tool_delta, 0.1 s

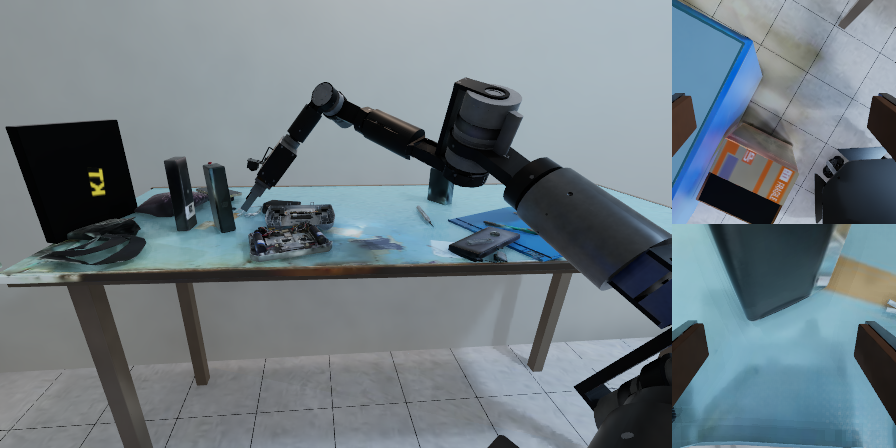R -204 226 722, -61 79 -6, -10 0 99, 62. L -619 73 76, -17 95 26, 83 -1 56, 74. Base. Head -36 22. Camera 291, 0 37 93, 100 0 0

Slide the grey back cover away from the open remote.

R498499504500500500501 L500500500 B500500500 E501500
